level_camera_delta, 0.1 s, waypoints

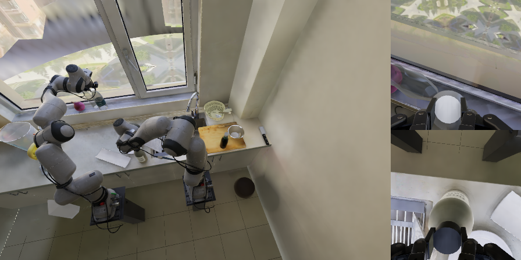R -464 1119 588, 2 100 0, -96 2 -29, 37. L -884 929 1061, -23 88 42, 87 -1 49, 35. Camera 1322, 0 82 57, 100 0 0

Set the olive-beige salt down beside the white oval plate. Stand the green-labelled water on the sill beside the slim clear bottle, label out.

R493492499500500502463 L508490512506503503465
